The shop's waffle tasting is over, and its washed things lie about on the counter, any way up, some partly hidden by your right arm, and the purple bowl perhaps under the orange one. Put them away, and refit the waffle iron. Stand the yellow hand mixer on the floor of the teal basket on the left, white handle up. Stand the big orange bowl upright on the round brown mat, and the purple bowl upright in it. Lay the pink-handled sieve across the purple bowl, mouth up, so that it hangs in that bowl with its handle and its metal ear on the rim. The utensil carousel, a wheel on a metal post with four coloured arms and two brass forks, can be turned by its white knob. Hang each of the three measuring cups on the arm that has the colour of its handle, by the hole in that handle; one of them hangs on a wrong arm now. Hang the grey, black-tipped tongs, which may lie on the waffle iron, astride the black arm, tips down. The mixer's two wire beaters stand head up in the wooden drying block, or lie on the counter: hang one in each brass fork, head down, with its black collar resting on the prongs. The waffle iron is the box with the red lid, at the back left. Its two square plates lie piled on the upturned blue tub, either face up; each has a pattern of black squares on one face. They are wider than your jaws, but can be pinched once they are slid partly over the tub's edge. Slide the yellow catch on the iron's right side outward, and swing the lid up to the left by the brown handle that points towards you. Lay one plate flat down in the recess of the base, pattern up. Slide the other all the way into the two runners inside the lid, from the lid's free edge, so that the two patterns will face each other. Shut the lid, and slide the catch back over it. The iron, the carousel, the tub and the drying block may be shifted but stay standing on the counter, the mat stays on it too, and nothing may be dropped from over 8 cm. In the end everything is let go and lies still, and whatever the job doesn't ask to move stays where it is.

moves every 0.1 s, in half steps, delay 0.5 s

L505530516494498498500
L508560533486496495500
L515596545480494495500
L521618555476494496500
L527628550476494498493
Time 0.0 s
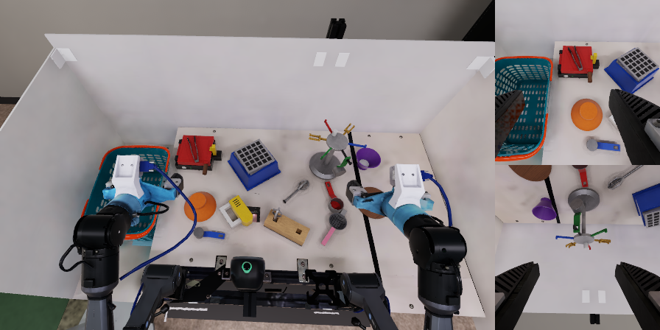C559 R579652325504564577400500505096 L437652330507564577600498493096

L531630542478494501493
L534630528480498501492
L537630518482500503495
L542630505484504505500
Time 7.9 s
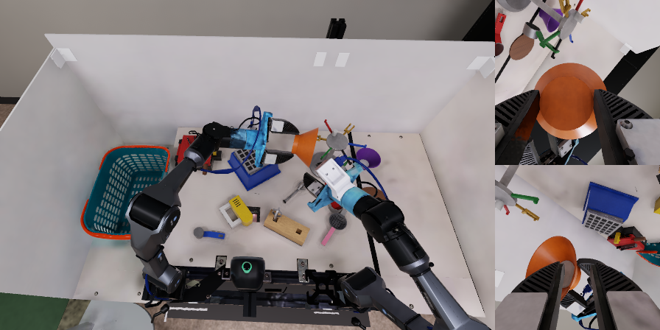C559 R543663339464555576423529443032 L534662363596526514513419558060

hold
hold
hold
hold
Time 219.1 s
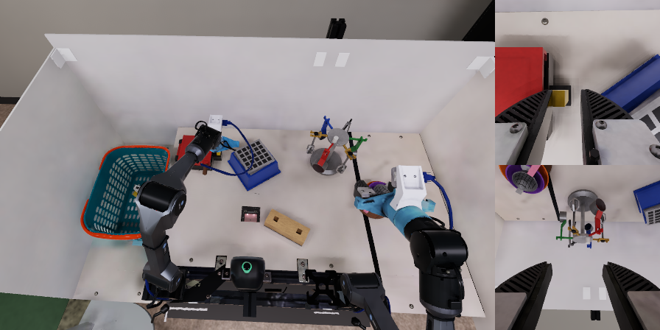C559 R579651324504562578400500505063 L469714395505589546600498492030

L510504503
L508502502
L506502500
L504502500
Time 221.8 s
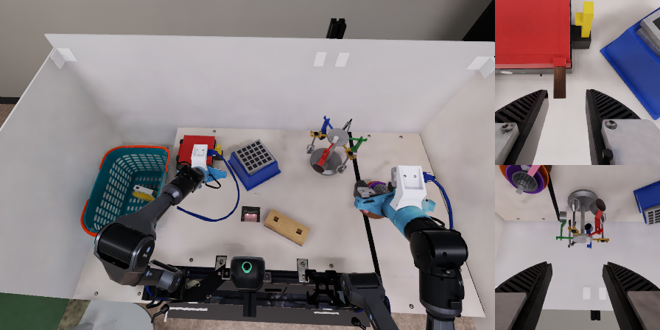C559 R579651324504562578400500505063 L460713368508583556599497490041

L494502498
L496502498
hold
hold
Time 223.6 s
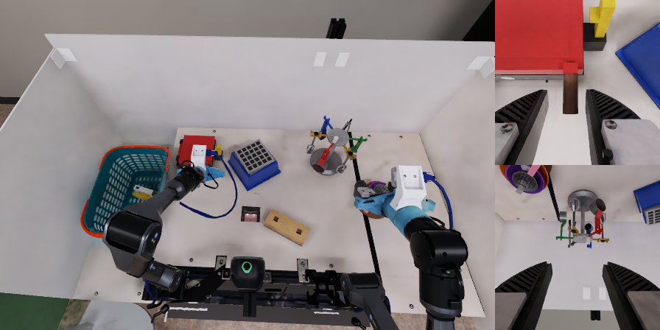C559 R579651324504562578400500505063 L456720372504583556600500492035

L500484504500498498507
L496466502
L492450501
L488434501
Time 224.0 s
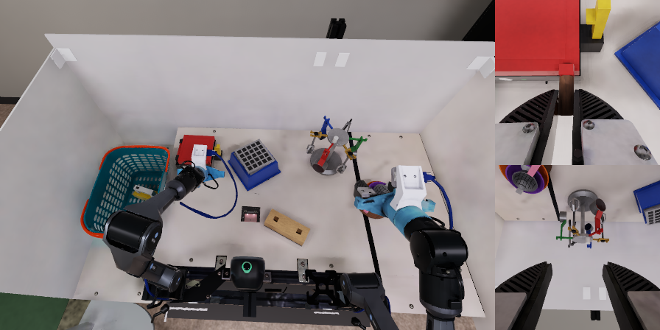C559 R579651324504562578400500505063 L457720373504582557600501491016

L482426501
L476422502
L472424502
L468426502
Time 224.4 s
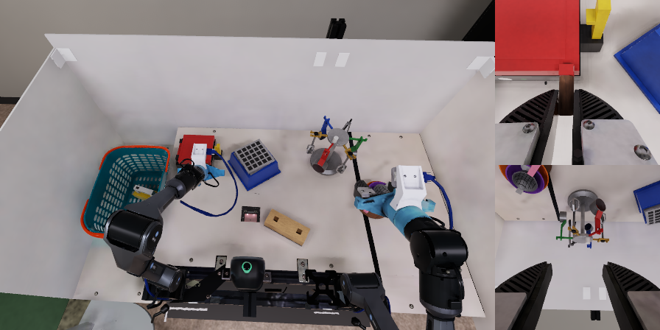C559 R579651324504562578400500505063 L457719373505583555600500492016

L462430502506498500500
L460432501506498500500
L454436503506498500500
L450438503506498498500
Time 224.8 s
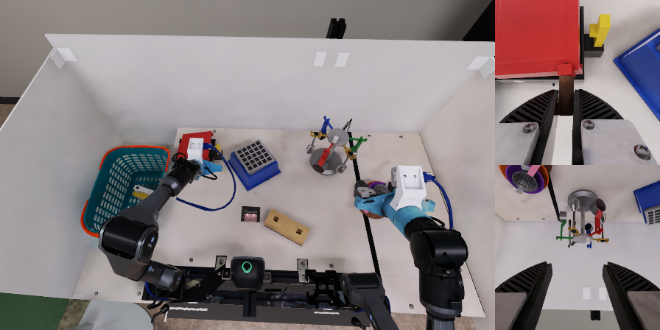C559 R579651324504562578400500505063 L454712373505584554600500492016

L448444503506498498500
L446448501
L444454500
L442460500
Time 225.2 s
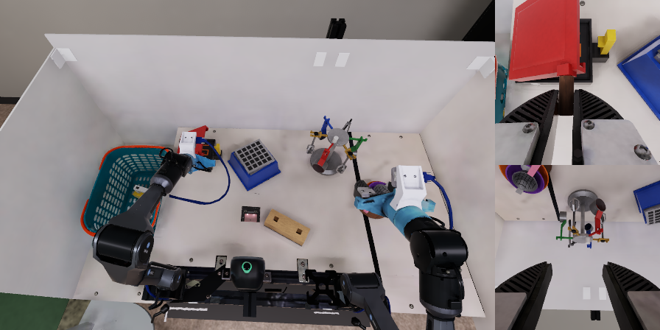C559 R579651324504562578400500505063 L450704373505584554600500492016

L440466500
L440472500
L438480500
L438486498502500502500
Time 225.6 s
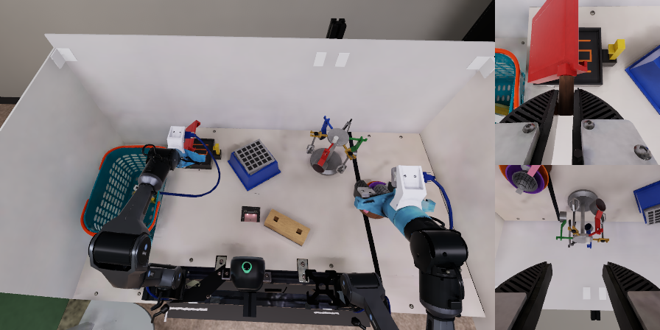C559 R579651324504562578400500505063 L442698374505583555600499492016

L446494499
L458500497
L468502498
L474506498
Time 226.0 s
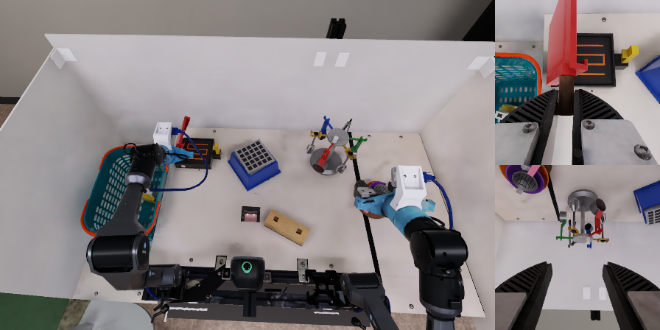C559 R579651324504562578400500505063 L432693375506583556600499492016

L476508496
L478510497
L488508497
L496508496
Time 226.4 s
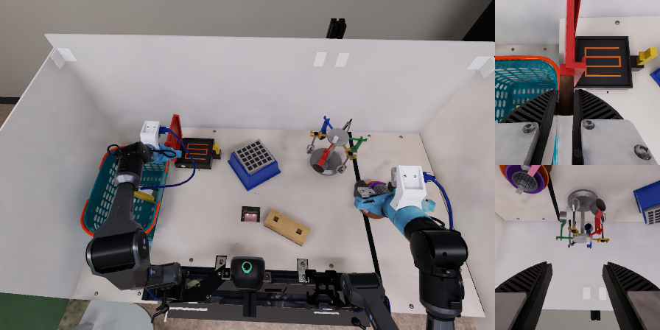C559 R579651324504562578400500505063 L424692375504582557600500492016

L502506496
L506506496
L506506496
L506506496
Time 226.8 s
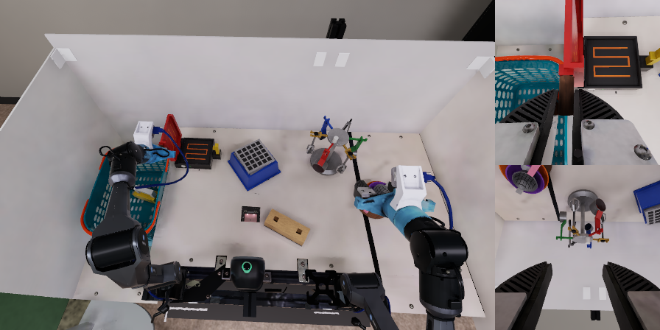C559 R579651324504562578400500505063 L419693375504582558600501492016

L506506496
L506506496
L506504496
L506504496
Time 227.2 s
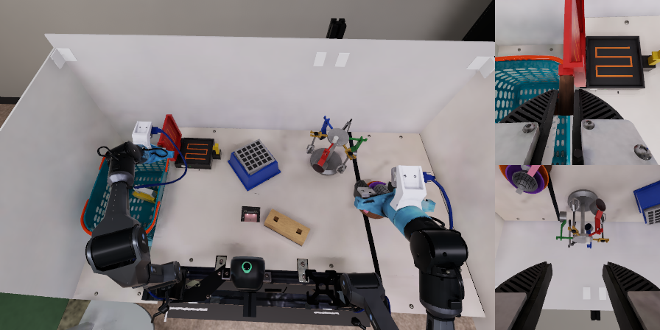C559 R579651324504562578400500505063 L418693375504582558600501492016

L504504496
L504504496
L504504496
L502504496
L502504496
L500504496
L500504496
L500504496
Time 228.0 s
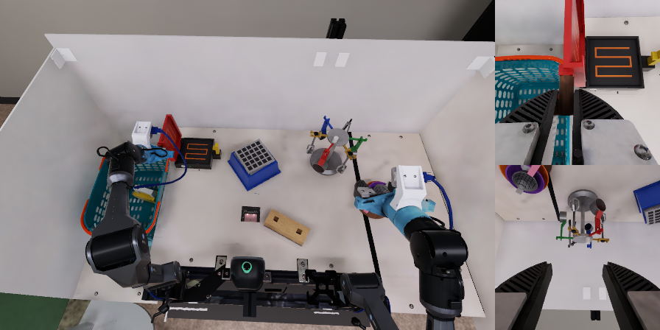C559 R579651324504562578400500505063 L418693375505581558600500492016

L502504496
L502504498
L500502498
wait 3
L502502498498500500526
L500502498498498500526
L498494504504500504515
L493480514510502507500
L493478516510502507500
L493480512508502506500
L495482510508502506500
L497464492506502504500
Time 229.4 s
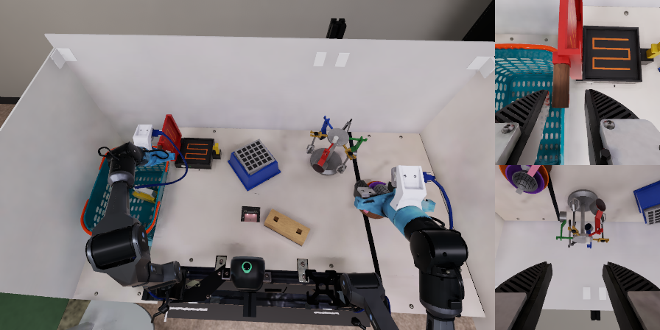C559 R579651324504562578400500505063 L419696373507584553600496494040

L498446474
L515434481502508500500
L530432496498514500500
L556446526496522500500
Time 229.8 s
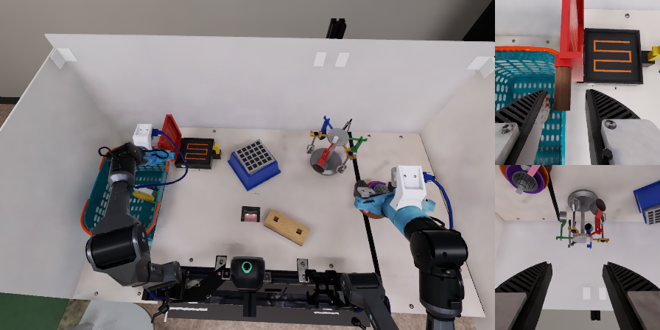C559 R579651324504562578400500505063 L419696374506583555600497494041

L581460547494530500500
L600490560492534499500
L610510563492538499500
L615524557492538499506
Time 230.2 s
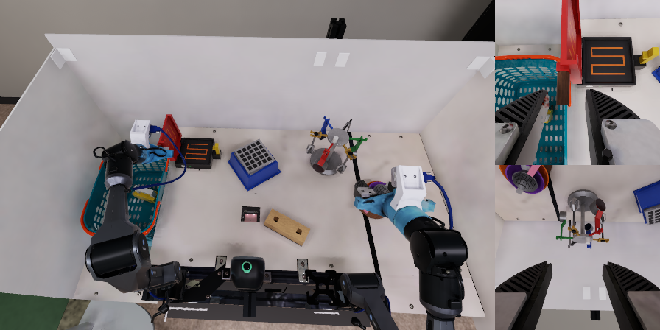C559 R579651324504562578400500505063 L420686373506581558600499491041

L619528554492538499506
L623532546492536498505
L628534540494536498500
L630538532494536498500
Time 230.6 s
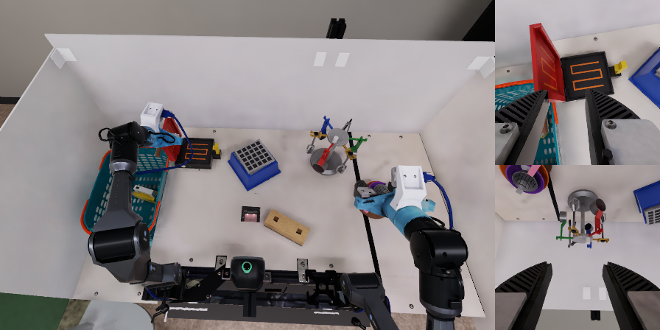C559 R579651324504562578400500505063 L433678382515581557597501474041

L633540526494534498500
L633542518494534498505
L634542510494534498505
L634544502494534498505
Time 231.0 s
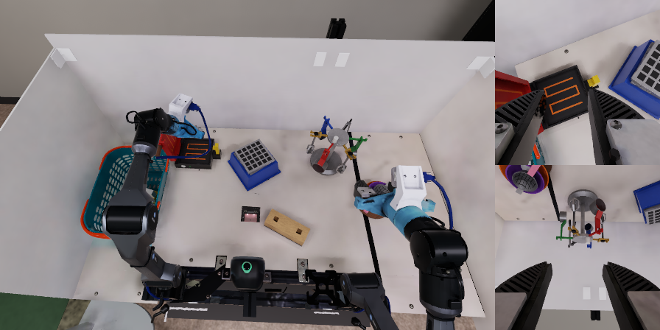C559 R579651324504562578400500505063 L452681392525582551589502454048

L634546496494532498500
L633548488492532498500
L631548482492532498500
L628548474494532498500
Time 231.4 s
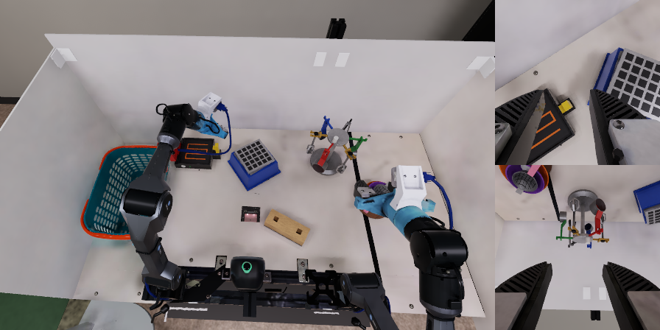C559 R579651324504562578400500505063 L473687398534583545578502437051

L626550470494530498500
L608544469494526498500
L592538472494522498500
L553524479496512498500
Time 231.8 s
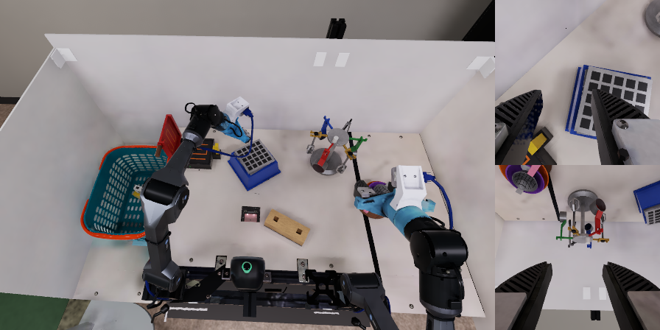C559 R579651324504562578400500505063 L495694399542583537565501424055

L525514488496506500500
L508506493
L502506496
L500508496
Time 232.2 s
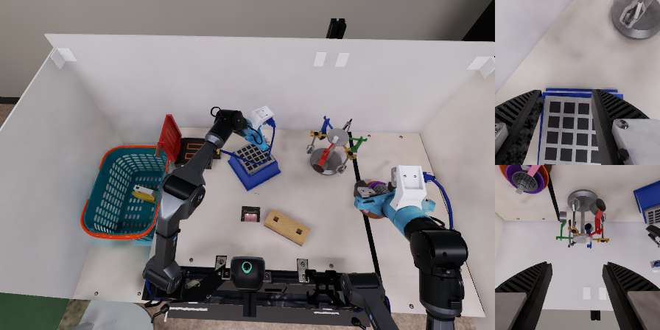C559 R579651324504562578400500505063 L515701396548583529551501414055

L500510494
L500508494
L500506496
hold
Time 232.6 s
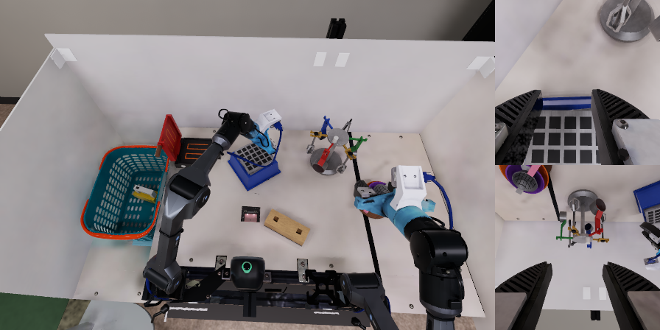C559 R579651324504562578400500505063 L519702394549583527547501412055

hold
hold
hold
hold
